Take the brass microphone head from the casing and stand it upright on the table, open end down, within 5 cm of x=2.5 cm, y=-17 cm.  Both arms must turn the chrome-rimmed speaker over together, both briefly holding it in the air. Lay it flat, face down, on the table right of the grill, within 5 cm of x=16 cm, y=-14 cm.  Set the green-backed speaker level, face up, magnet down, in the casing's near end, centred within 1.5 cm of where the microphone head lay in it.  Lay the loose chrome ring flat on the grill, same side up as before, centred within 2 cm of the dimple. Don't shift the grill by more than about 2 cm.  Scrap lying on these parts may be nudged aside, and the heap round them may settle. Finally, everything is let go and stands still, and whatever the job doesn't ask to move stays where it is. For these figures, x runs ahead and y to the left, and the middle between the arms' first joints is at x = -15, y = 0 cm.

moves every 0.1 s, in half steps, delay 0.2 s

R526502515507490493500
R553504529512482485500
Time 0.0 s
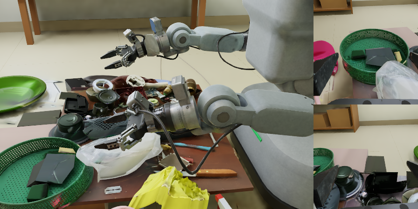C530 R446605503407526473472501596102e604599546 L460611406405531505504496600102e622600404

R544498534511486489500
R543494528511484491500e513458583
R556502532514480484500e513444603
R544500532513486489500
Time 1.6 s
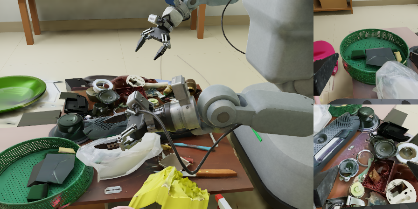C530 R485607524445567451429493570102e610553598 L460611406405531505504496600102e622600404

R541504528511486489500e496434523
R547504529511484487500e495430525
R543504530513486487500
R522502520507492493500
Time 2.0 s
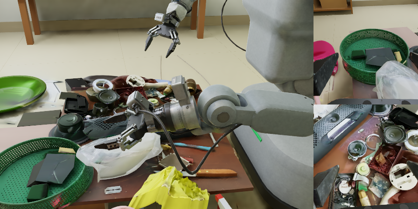C530 R496608530458576451420495560102e611542602 L460611406405531505504496600102e622600404

R518502514506492495500
R522502516505492493500e497466508
R520500516505494493500e495462509
R518502514506494495500
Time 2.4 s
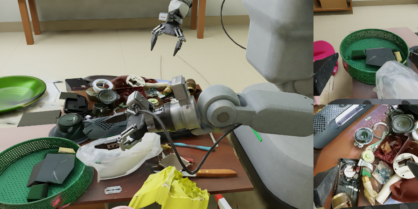C530 R502608534466581452416497554102e610535604 L460611406405531505504496600102e622600404

R515502510504494496500
R513502509504496498500
R511502509504496498500
R513500507502496496500e494472505
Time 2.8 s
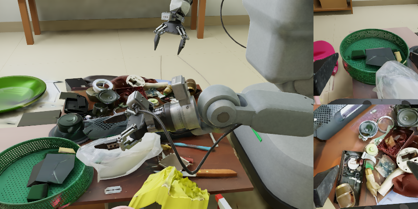C530 R505609536471584453414498550102e610530605 L460611406405531505504496600102e622600404

R511500507504496498500e493468507
R505502508
hold
hold
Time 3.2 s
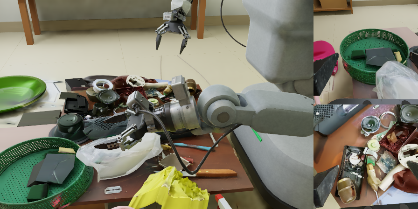C530 R508609537474585454412499548102e609527605 L460611406405531505504496600102e622600404

hold
R519520510496492500495
R540540520492484503495
R543546526494488499500
R543544524494488499493
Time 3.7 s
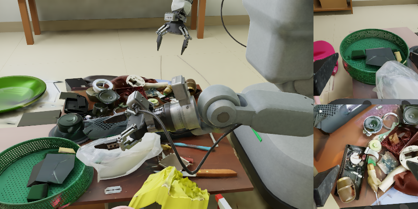C530 R510611538475584452410498543100e611526605 L460611406405531505504496600102e622600404

R545548525492484501494
R543546528494488499500
R541544528494488499493
R543544524494486501494
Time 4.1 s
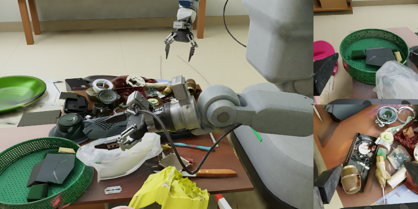C530 R518620542480581445405499532093e614524604 L460611406405531505504496600102e622600404

R541544526496490498500
R526526515
R520522514498496498494
R521522512496492500494
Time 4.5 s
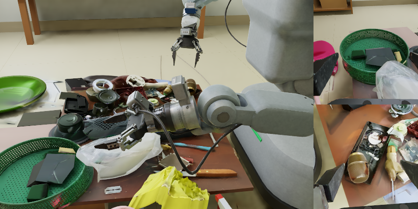C530 R525627546485579440403499524087e615524604 L460611406405531505504496600102e622600404

R522524514498494500500
R517518510498496500500
R513514507498496500500
R511514509
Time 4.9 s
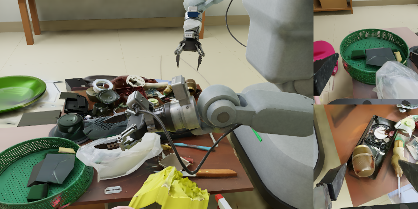C530 R529631548487577438402499519081e614523604 L460611406405531505504496600102e622600404

R509512507498496500500
R511510507
R511512509498496498500
R509508505
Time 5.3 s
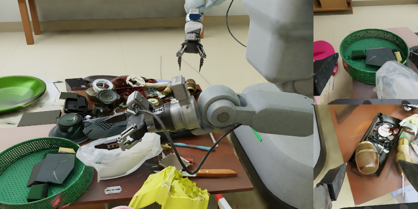C530 R531633549488576436401499517081e614523604 L460611406405531505504496600102e622600404

R502504504
hold
hold
hold
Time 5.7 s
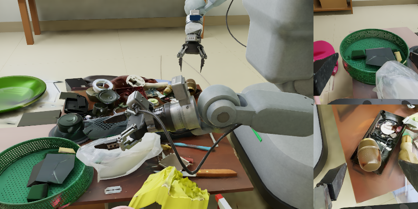C530 R532634549490576436401499515081e611524605 L460611406405531505504496600102e622600404

R498520484492496501500
R495538470486492501500
R497548468484490502493
R499550470484490502493
R502542482492494499500
R503532492
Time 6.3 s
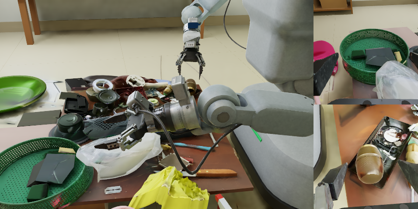C530 R531641542492568427400498509078e600525608 L460611406405531505504496600102e622600404

R503524490e484514500
R503520488e496520498
R501512494
R500504498
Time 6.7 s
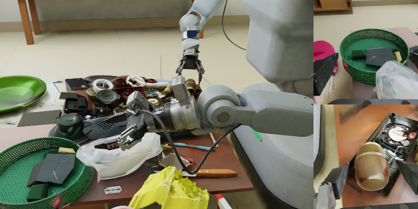C530 R531647539494567426400499507075e590525609 L460611406405531505504496600102e622600404

R498502502500500500466
R500502502500500500466
R500502500500500500476
R500502500500500500489
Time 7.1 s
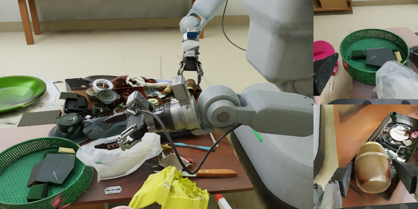C530 R532648539494566425400499507058e590526609 L460611406405531505504496600102e622600404

R500500500500500500489
R500500502500500500489
R500474498
R500448496
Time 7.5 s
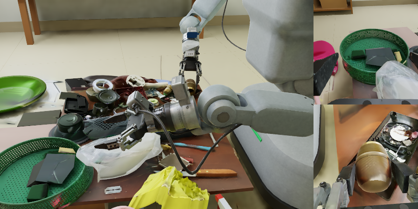C530 R532648539494566425400499507052e591526609 L460611406405531505504496600102e622600404

R496444480502500502490
R495454470508502501490
R494468458520502500490
R491478455528502499490
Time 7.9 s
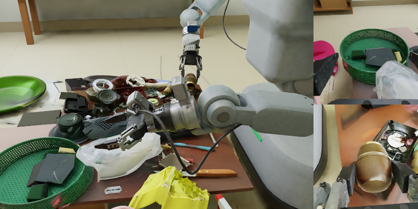C530 R531640538494569428400500508052e597525609 L460611406405531505504496600102e622600404

R490480443530502499490
R492486441532502499490
R498490440532500499490
R500494442532500497490
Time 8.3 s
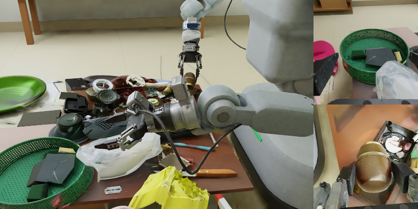C530 R529638532493584446401500512052e598523608 L460611406405531505504496600102e622600404

R507498449529506493490
R510500459527510493490
R513502470525514489490
R514504478523516488490
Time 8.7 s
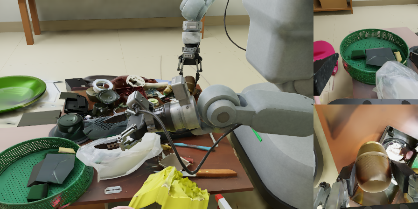C530 R528638523494595468402500518052e577518609 L460611406405531505504496600102e622600404

R510506485523518488490
R509508489525520487490e338446416
R507508487525520487490e366468414
R506508485523520488490
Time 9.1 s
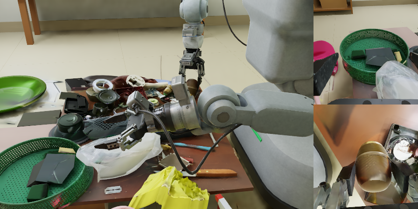C530 R531639519500599485406505534052e544508600 L460611406405531505504496600102e622600404

R505510485523522490490
R506510485523522490490e410490409
R506510485521522488490e410478393
R499510490523522490490
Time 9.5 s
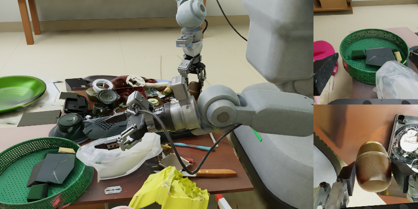C530 R534641517509600502414507551052e521506583 L460611406405531505504496600102e622600404

R497512492523522490490
R501512486521522490490e445488393
R501514486523524490490e450484385
R497512492525522489490
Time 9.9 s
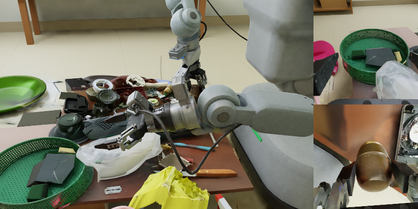C530 R537643514521596516425505566052e507504564 L460611406405531505504496600102e622600404

R495516494517516494490
R495516492510510497490
R499512494506508497490e490498459
R498512496e492494465
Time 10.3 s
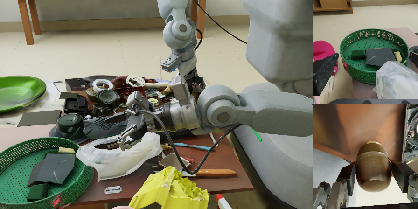C530 R538645513531592526436500576052e500503546 L460611406405531505504496600102e622600404

R496512502
R498514502
R500510500
R500504500
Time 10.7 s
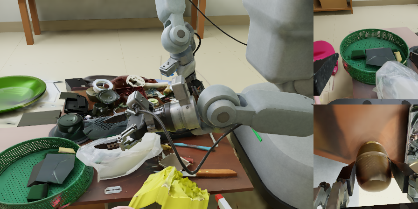C530 R537648512532591527437499578052e498504541 L460611406405531505504496600102e622600404

hold
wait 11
R500502500500500500523
R500502500500500500523
R502502500500500500518
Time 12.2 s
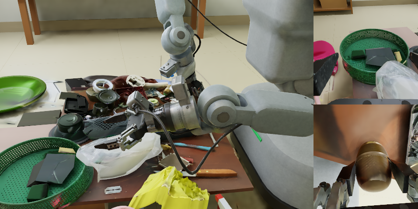C530 R537648512532591527437499578054e498504541 L460611406405531505504496600102e622600404

R500500500500500500505
hold
hold
hold
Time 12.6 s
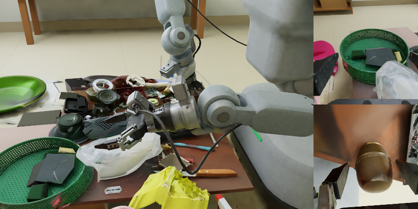C530 R538649512532591527437499578074e498504541 L460611406405531505504496600102e622600404

R487474491
R476450480
R459446474496500504507
R456454479495500507507
R450468485490504517506e518450520
R446480488483508526500e524452538
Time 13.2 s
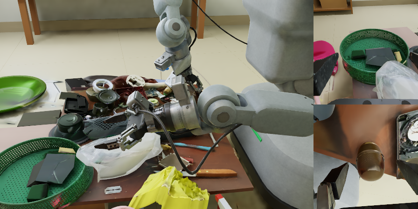C530 R532640509531591526438499578078e500497542 L460611406405531505504496600102e622600404

R447486495481508528500
R445488498481508528500
R445490496481508528500
R445490496481510526500
